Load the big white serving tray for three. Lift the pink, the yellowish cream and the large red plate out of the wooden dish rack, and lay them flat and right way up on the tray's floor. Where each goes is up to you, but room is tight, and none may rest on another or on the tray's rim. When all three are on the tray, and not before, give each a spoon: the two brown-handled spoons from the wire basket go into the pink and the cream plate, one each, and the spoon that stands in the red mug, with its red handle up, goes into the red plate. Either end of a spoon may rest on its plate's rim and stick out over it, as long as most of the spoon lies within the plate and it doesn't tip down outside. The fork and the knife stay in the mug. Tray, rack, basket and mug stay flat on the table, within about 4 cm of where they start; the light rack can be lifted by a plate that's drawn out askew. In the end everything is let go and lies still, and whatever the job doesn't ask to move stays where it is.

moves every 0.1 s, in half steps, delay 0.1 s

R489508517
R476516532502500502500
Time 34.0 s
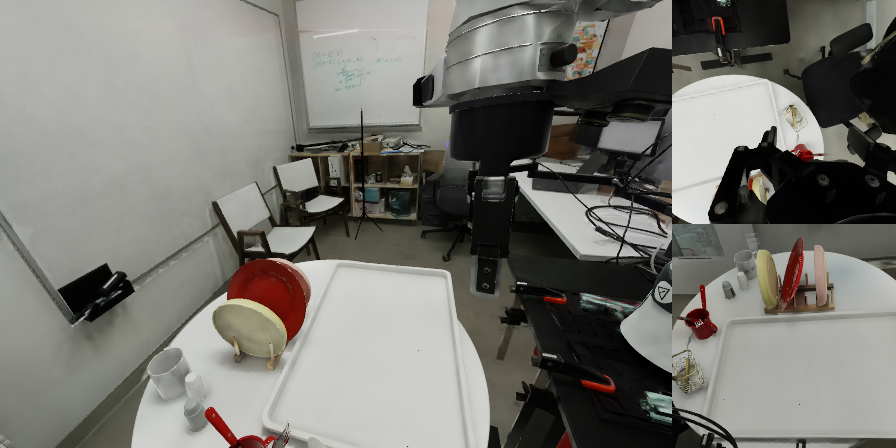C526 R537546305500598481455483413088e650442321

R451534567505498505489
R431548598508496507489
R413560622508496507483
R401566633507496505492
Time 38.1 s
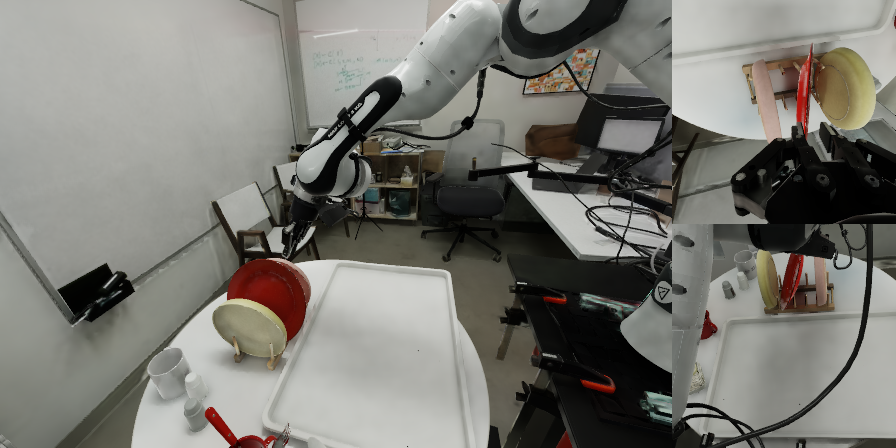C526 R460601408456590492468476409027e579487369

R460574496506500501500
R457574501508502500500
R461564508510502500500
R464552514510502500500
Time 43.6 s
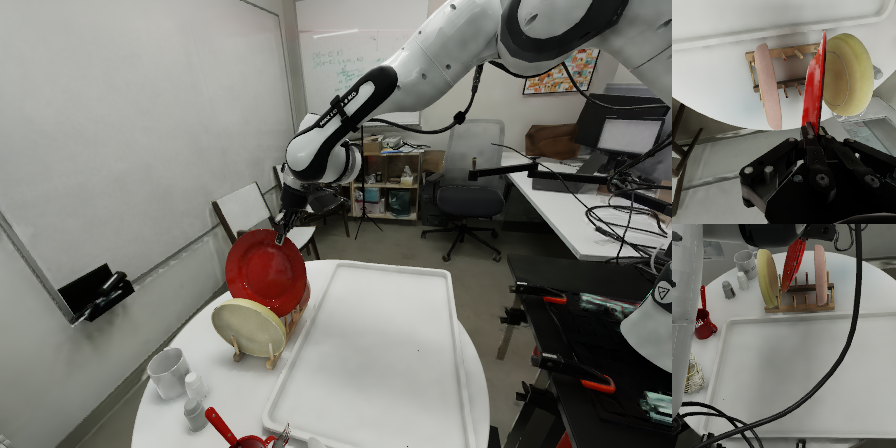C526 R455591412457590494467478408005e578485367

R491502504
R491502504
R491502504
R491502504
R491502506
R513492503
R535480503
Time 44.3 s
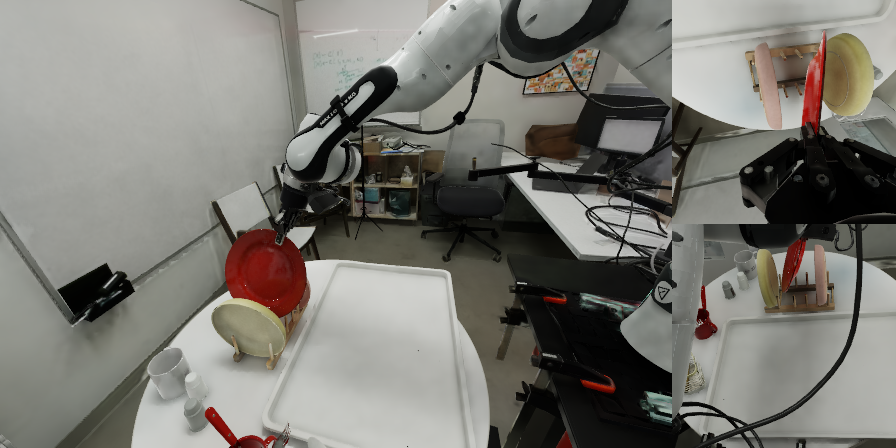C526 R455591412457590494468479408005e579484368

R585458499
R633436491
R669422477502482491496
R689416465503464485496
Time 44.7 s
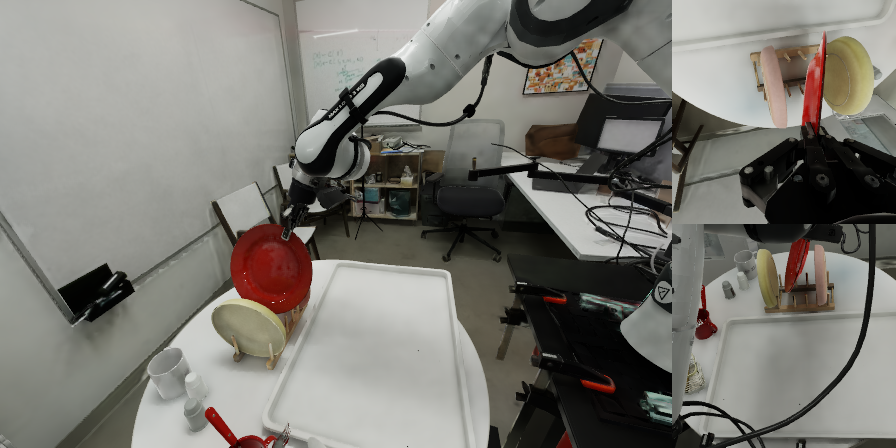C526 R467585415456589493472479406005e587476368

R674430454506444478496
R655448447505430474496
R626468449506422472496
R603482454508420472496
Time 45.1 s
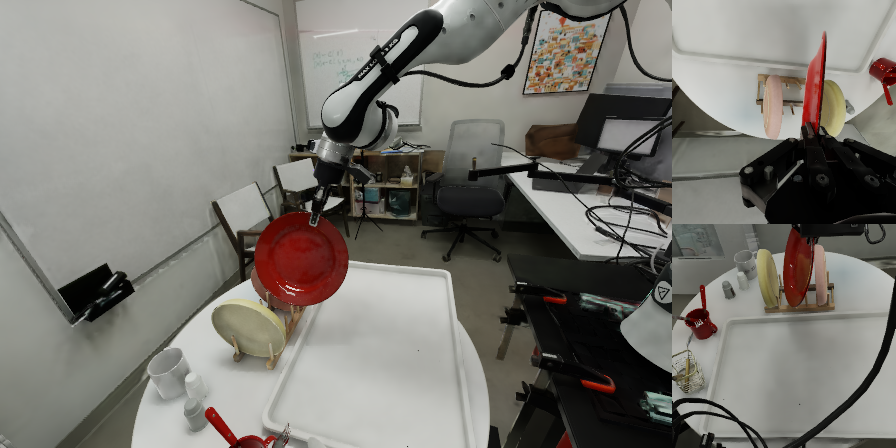C526 R484578411467593484500483401005e596465367

R584492460509420474496
R570494465509418474496
R560494473509418474496
R553494479508418472496
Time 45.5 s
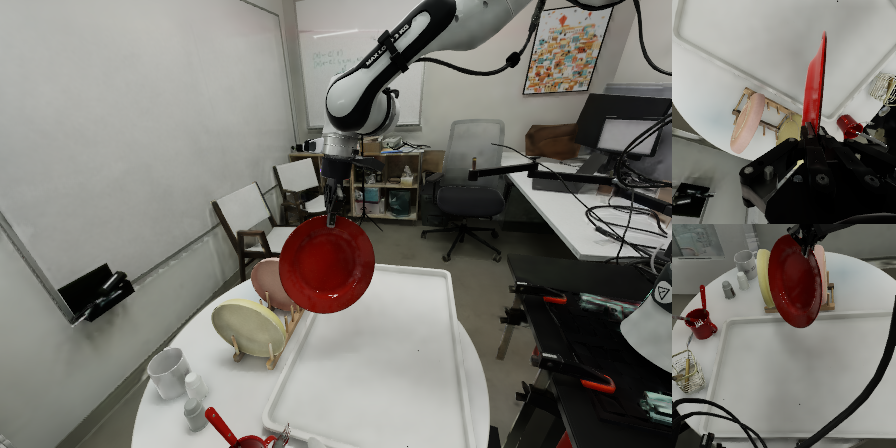C526 R495577404489597479544485411005e598464366

R546498484508420472496
R540506486508420472496
R538516488508420470496
R539524490508420468496
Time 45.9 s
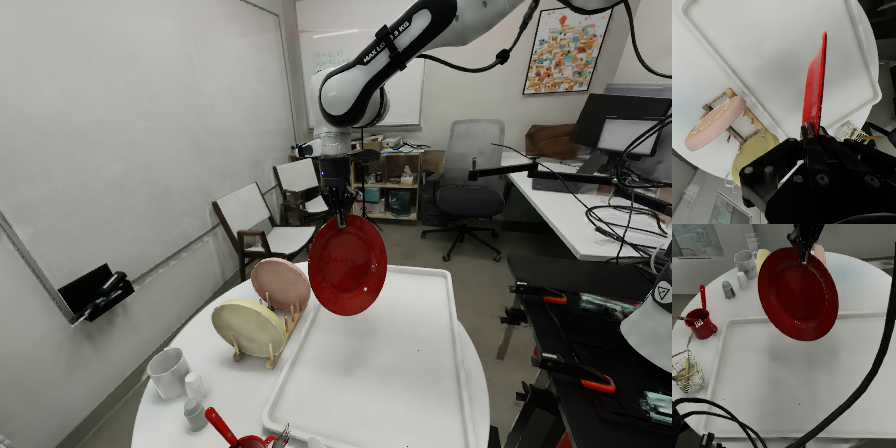C526 R501578402510598483575481437005e595466366

R540532494507420464496
R542536497506420462496
R544546503508422460496
R547552509508424458496
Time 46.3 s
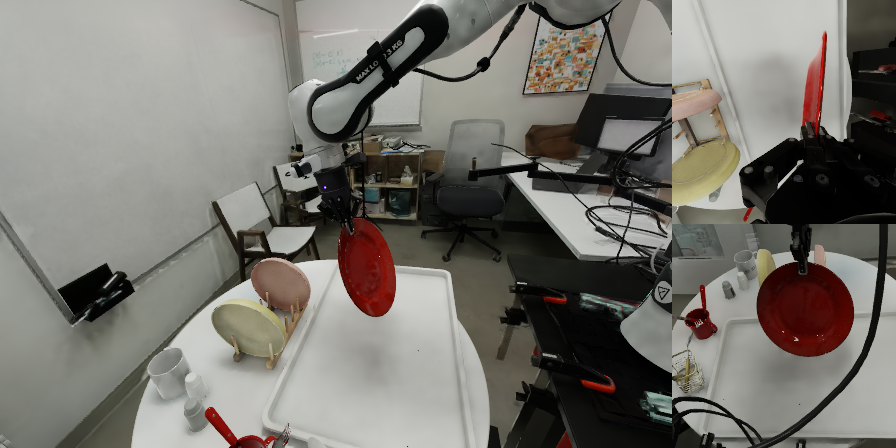C526 R506583400528596493590471467005e590470366

R550566516509426453496
R554576522510428451496
R558596533511430447496
R561612540513434442496
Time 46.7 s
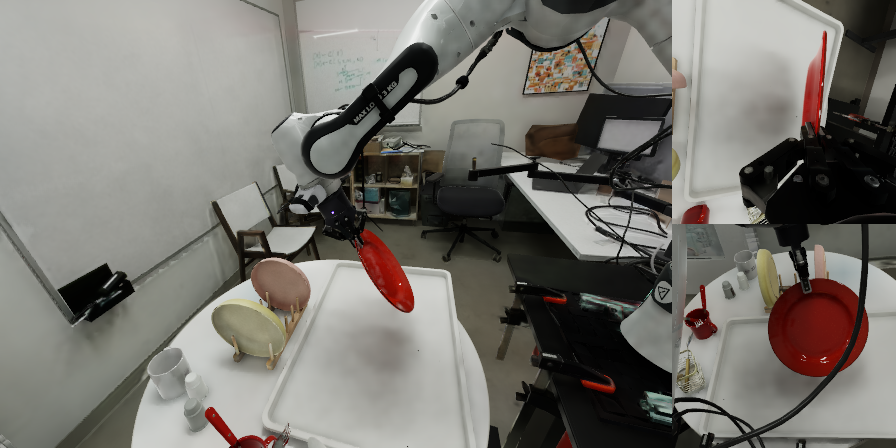C526 R513596401547588510588453501005e582478365

R565630550515438436496
R567642556517440433496
R564652560518442431496
R560654563520444430496
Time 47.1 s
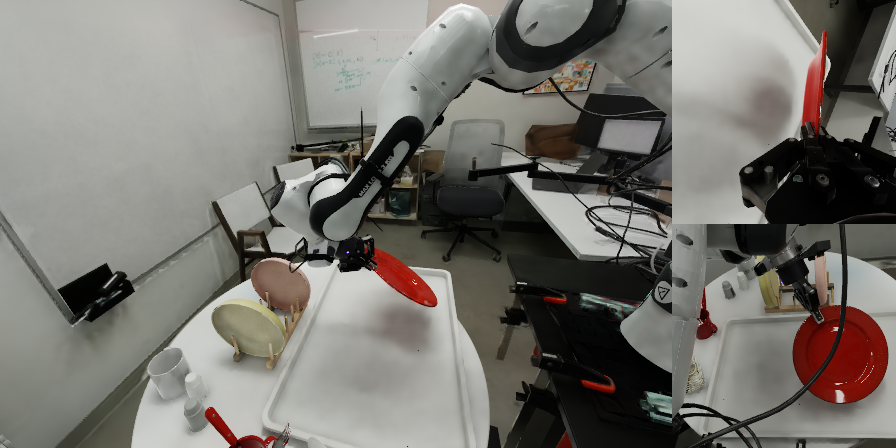C526 R524619406563571532566429525005e572495363

R549642559522450438496
R538630555521456445496
R520602545519470461496
R503580536515482474496
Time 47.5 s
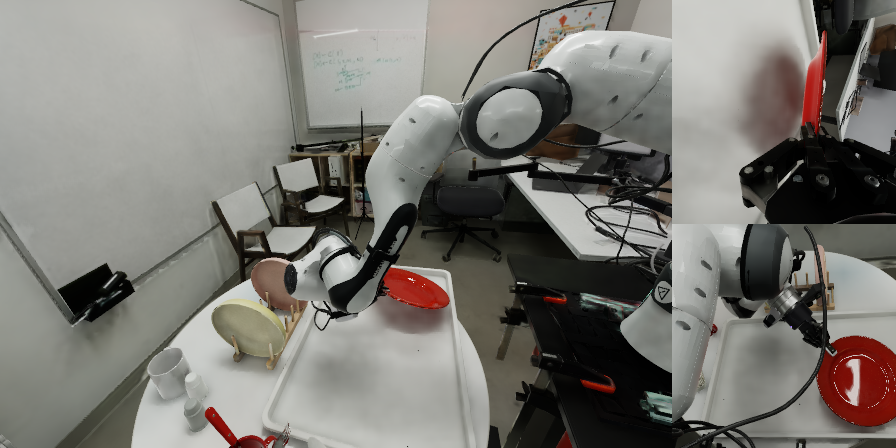C526 R532644411569552550540415533005e564518359

R494548530513492485496
R489524527512494489496
R488506523511496494496
R492498518509496494496
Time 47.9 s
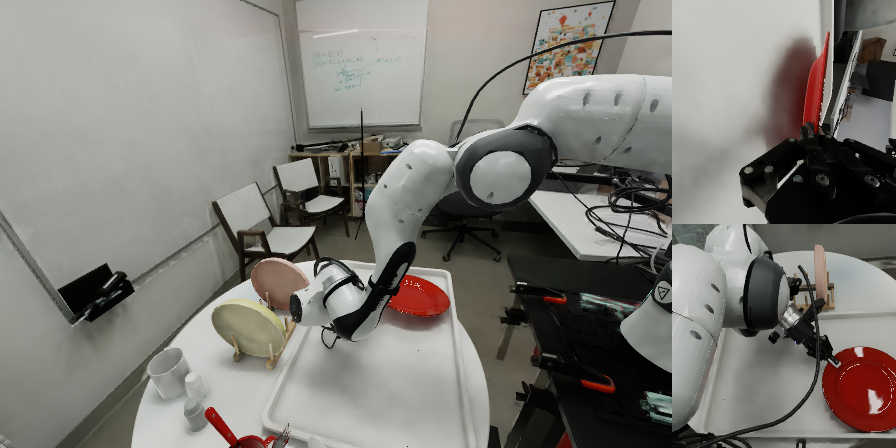C526 R532653413570548552536412532005e563531357

R495492515509496494496
R497488513509496494496
R498488511509494494496
R500488510509494494496
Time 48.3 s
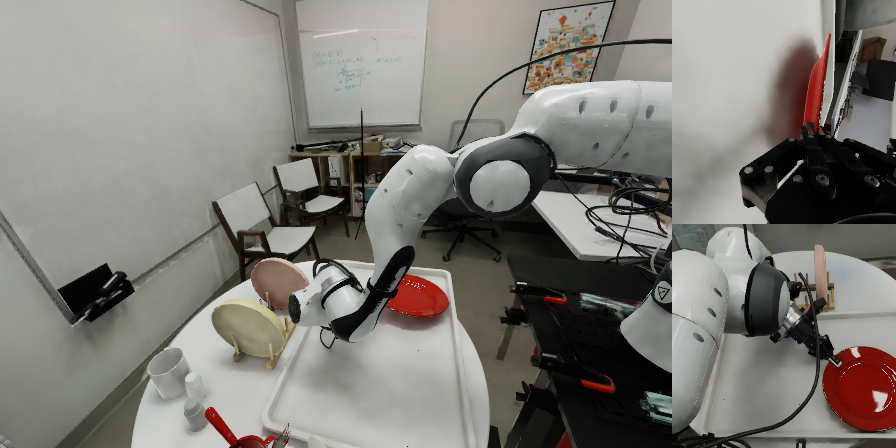C526 R531653413570548553536412532005e563534356

R500488508507496494496
R502488508507496494496
R501488506505498495496
R503490504
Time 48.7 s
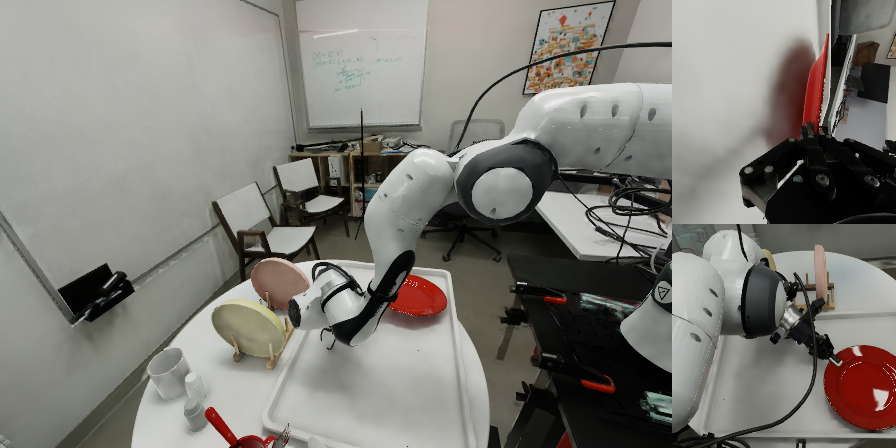C526 R531652414570545555533411530005e563535355

R501494504
R500498502
R502498502
hold
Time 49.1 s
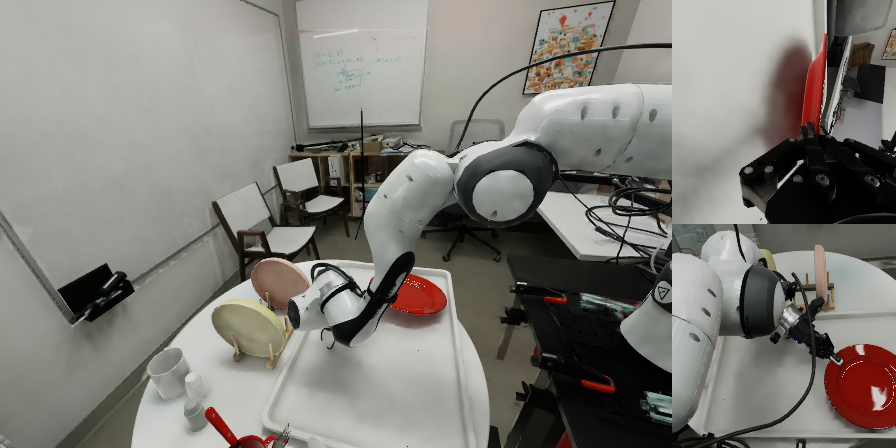C526 R531652415570544556533410529005e563535355

hold
hold
R502500500498500500514
R502500500498500500514
R502500500498500500513
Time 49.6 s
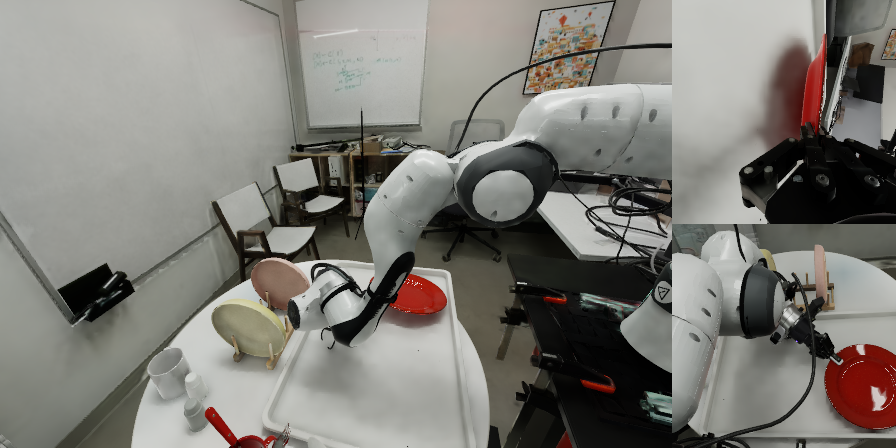C526 R531651415571543556532410529015e563535355

hold
R500504498
R500504498
R500504498
R500504498
R500504498
R500504498
R500504498
R500504498
R500504498
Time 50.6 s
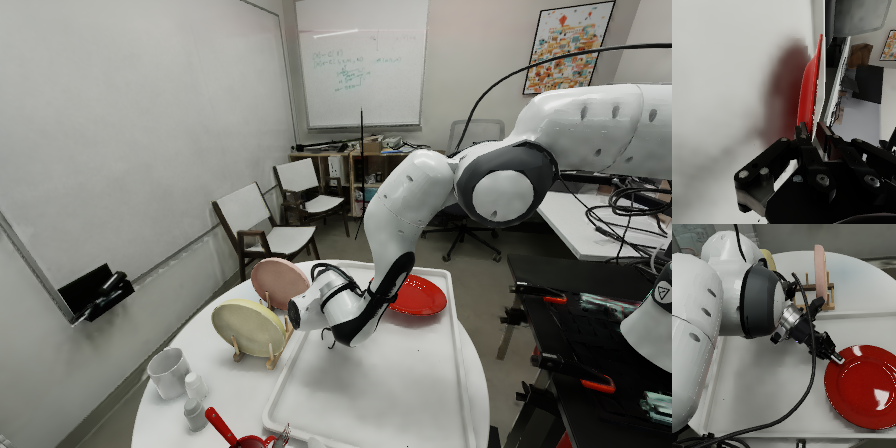C526 R531651415570543556532410529019e563535355

R502502498
R501500496
R503500495
R502498498
R502498498
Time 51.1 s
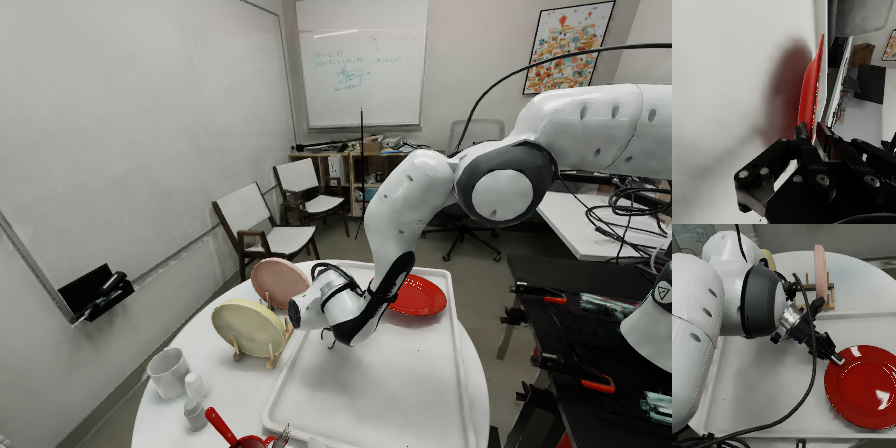C526 R531652415570544556532410530019e563535355

hold
hold
hold
hold
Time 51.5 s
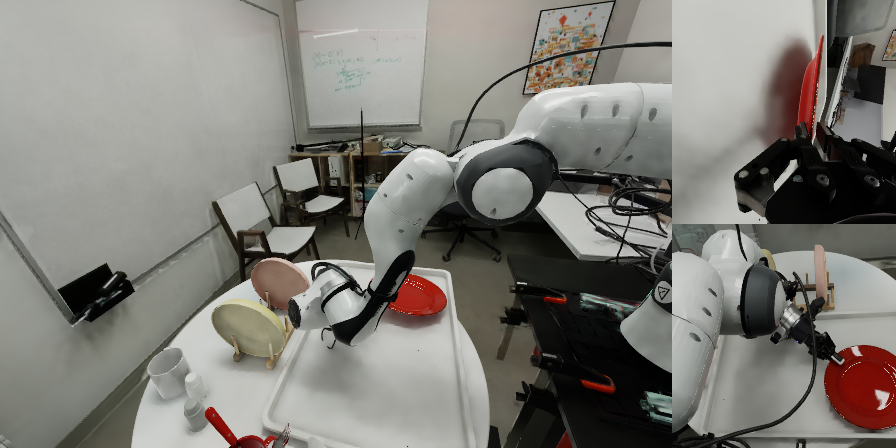C526 R532651415570544556532410530019e563534355

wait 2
R493508485497502507500
R484516473494502509500
R477520460491502514500
R474522452489502517500
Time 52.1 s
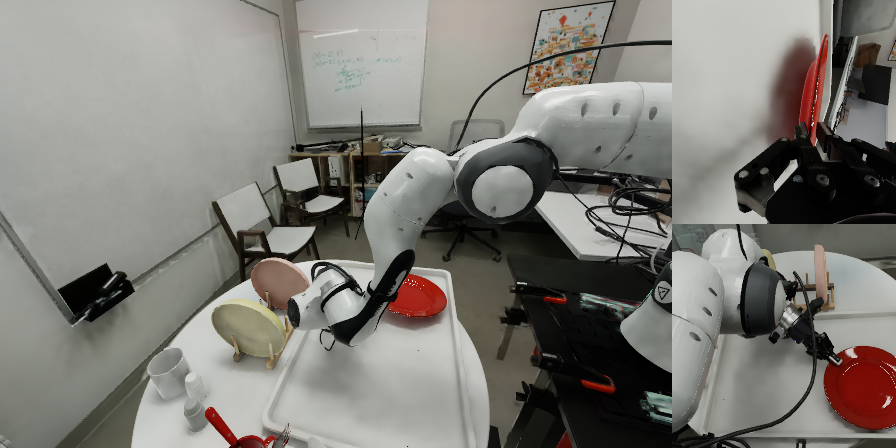C526 R529654412569549554535413533019e563533355

R473520448490502519500
R473518446490502519500
R486464452493502514500
R497416458496502509500
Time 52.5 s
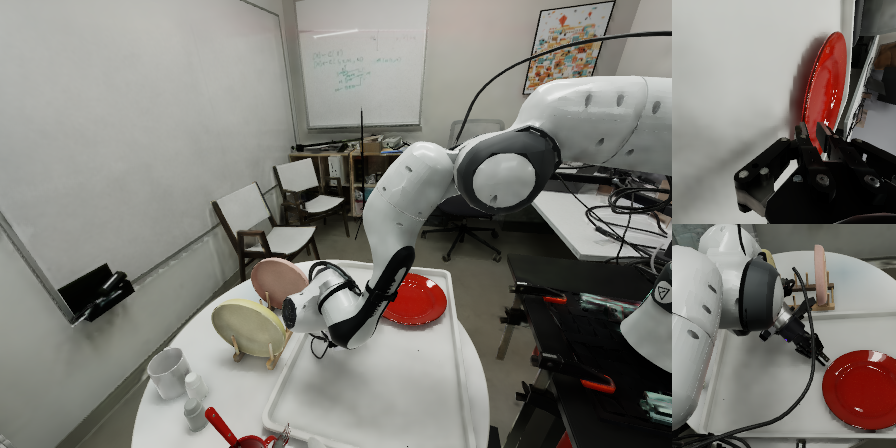C526 R524656404564558551542418539019e562527355

R484372454502496512500
R469346447508490519500
R432358437517478531513
R404376430525466540513
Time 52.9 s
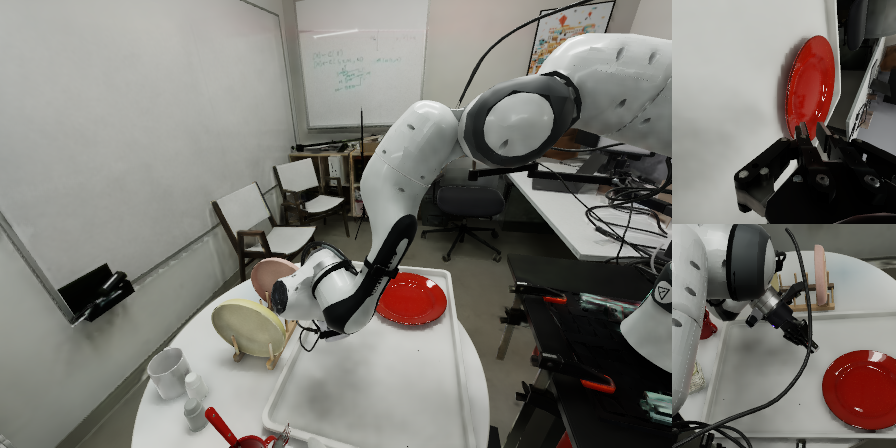C526 R517637397557563553548422540021e562511352

R381398427530456547518
R370416423533454550510
R360434425533452552513
R353446431536452554505
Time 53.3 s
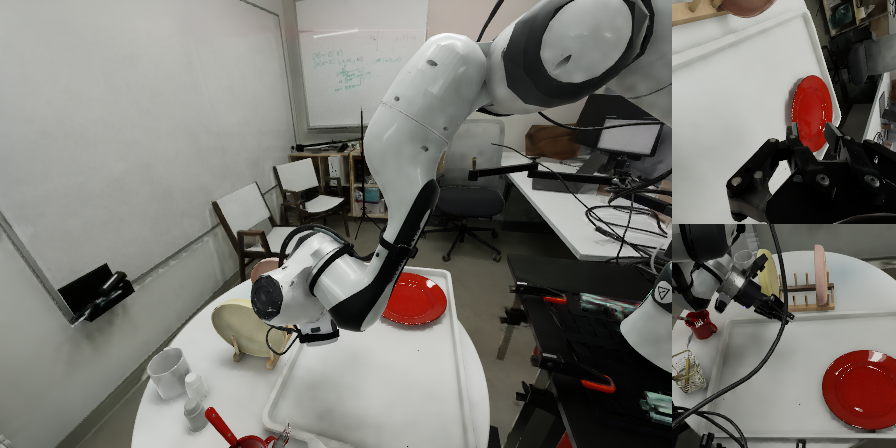C526 R494621382522565573559431543043e563495341

R343464435537450558505
R337478434537450560500
R342492437534452556500
R346502438531456553500
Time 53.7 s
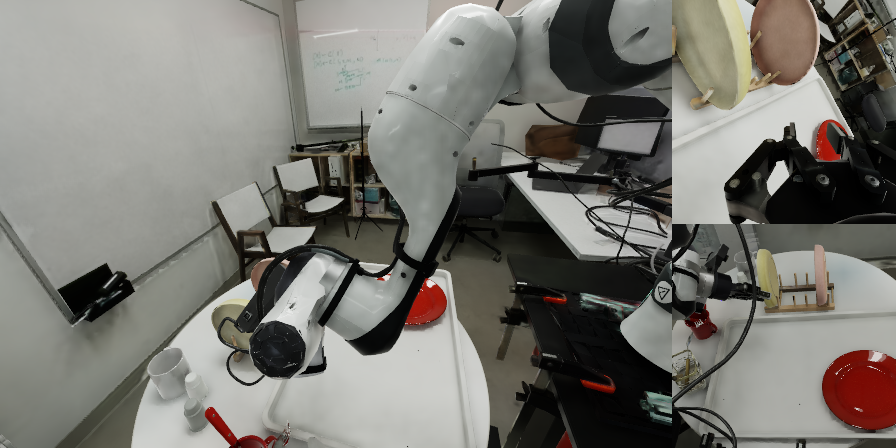C526 R475616372490555583565441547045e562494332

R368510454525466544500
R387514466520472537500
R417514483515482523500
R440510494510488516500
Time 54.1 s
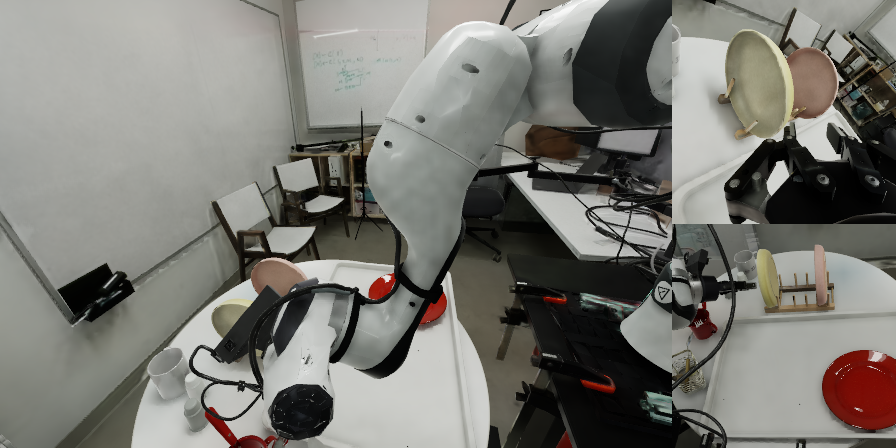C526 R462617365469544584567447552045e561499325

R453508500506494511500
R461506500506494509500
R465506499506494509500
R467508499506494509500
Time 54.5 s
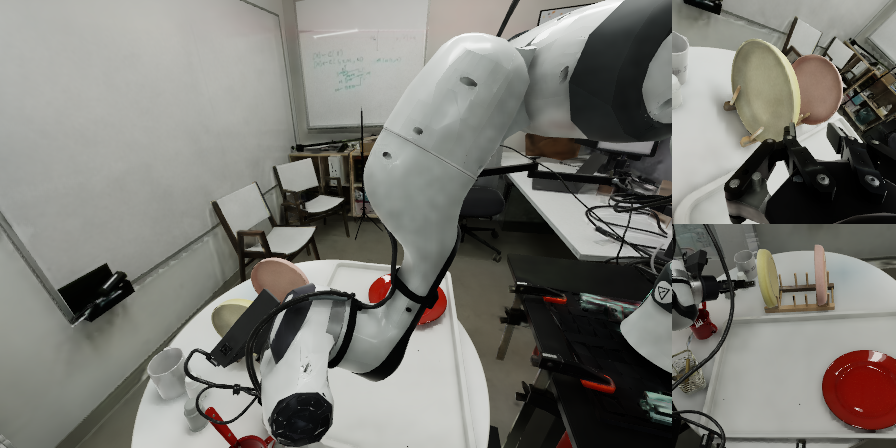C526 R460617366468543584568448552045e560501324

R471508498506496507500
R477504497503498505500
R485500497
R492496500
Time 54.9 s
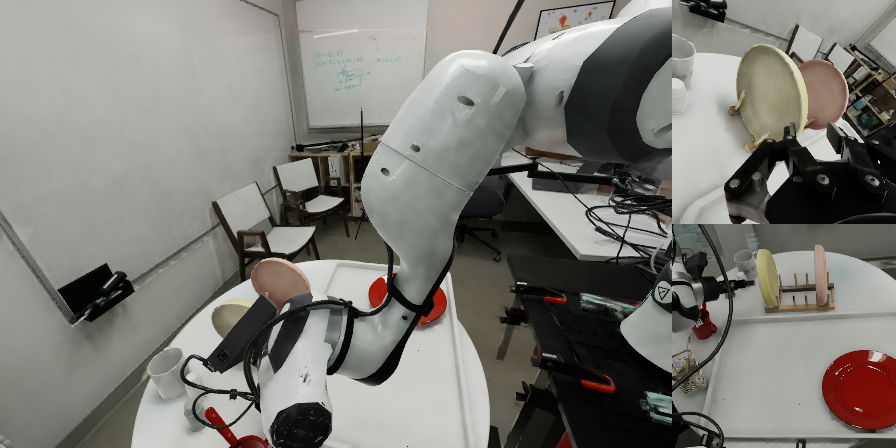C526 R457618365465540585568449552045e559504323

R498494502
R503494504
R504496501
R506498501
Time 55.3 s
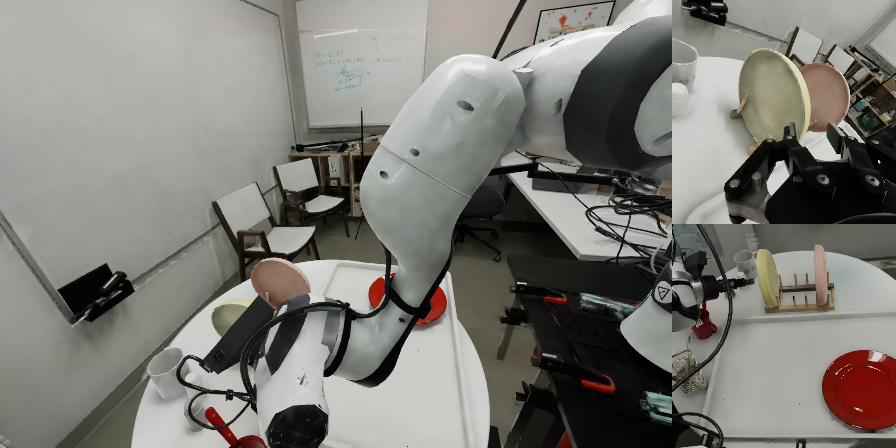C526 R456618365465540585568449552045e559505323

R506498501
R506498501
R506498501
R506498501
R506498501
R506498501
R499504513
R491508526
R482518549500498500500
R469528566
R461536569
R457542566
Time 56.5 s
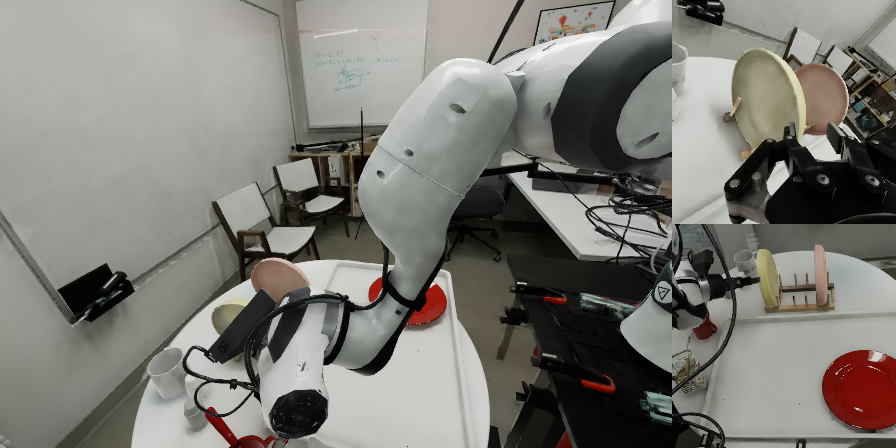C526 R455619373465539585569449552045e559507326

R458542554
R460538541
R466528523
R469520510
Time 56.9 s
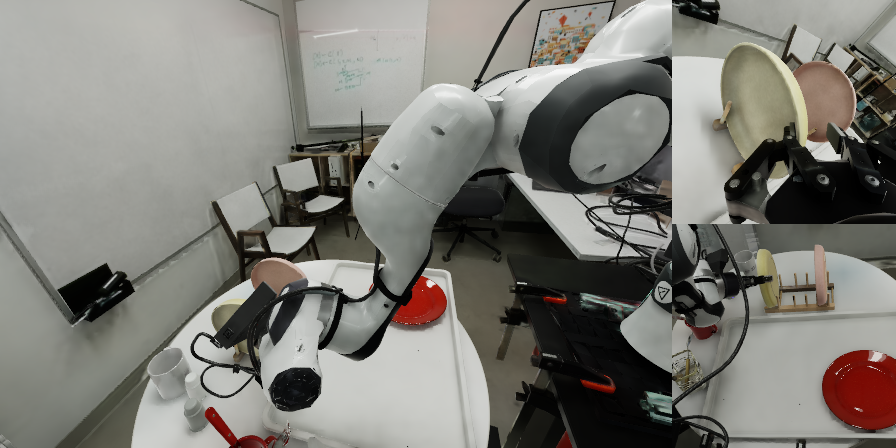C526 R452623381465539585570450552045e558512329

R474514501
R477512499
R480512500499496496460
R482512500499496496460
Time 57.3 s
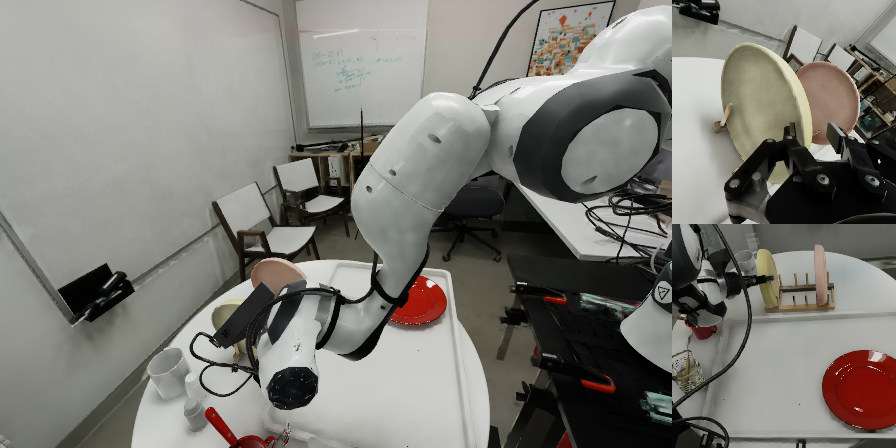C526 R451623381465539585569450552043e558514330

R486510501497498496460
R493510504498498498468
R496506503498500498477
R500504502500500498486
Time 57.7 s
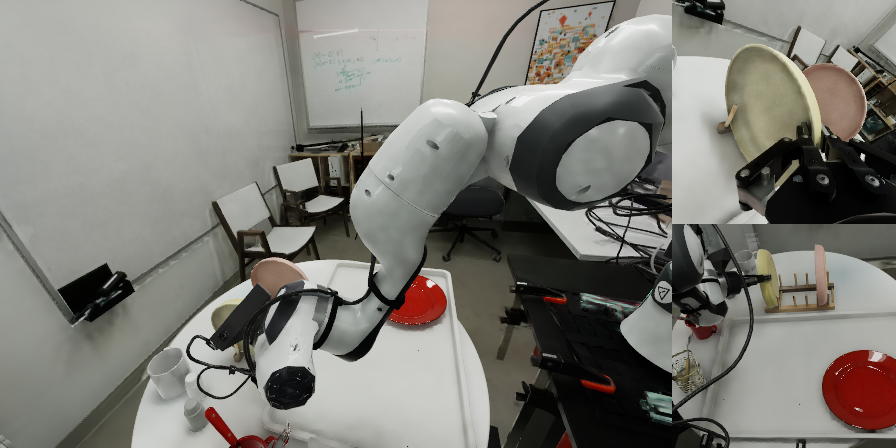C526 R449624381464540584568449553014e557515330

R502504498498500500486
R503504495498500500486
R503504495
R503504495
R503504495
R503504495
R503504495
R504504497
R503504495
R504504497
R504504497
R504504497
R504504497
R504504497
R504504497
R504504497
R504504497
R504504497
R504504497
R503500493504500497490
R502496489507500496490
R501494487512500498490
R501490484516502497490
R500482480522502496490
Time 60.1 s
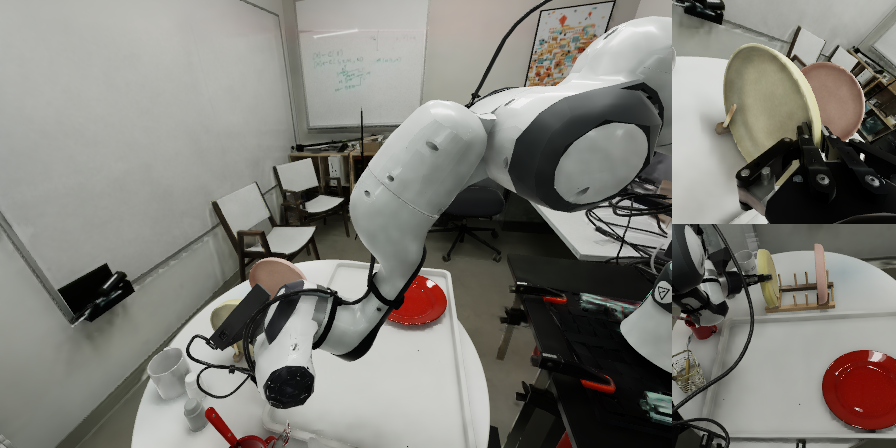C526 R449624381464539584568449553014e557516329

R497476478527502494490
R497444484529502494490
R494414493527502494490
R495382503523504495490
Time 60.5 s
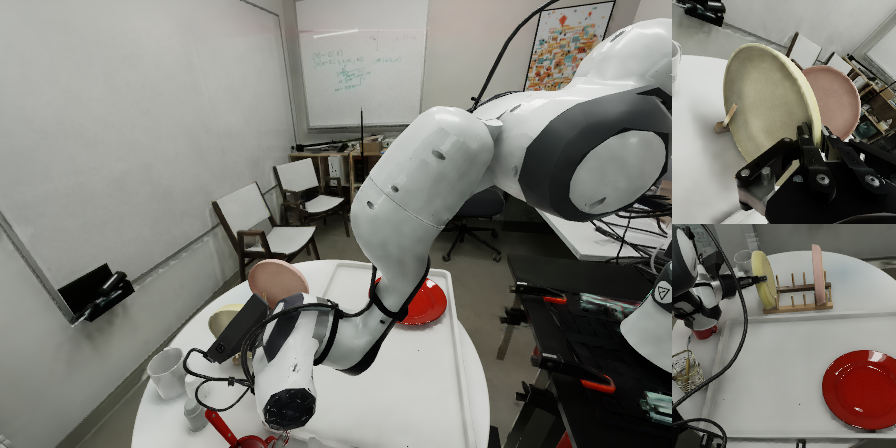C526 R449623376463535586566444551014e557516326

R497352513522504497490
R499346516520506498490
R508354519520506498490
R516386517518506498490
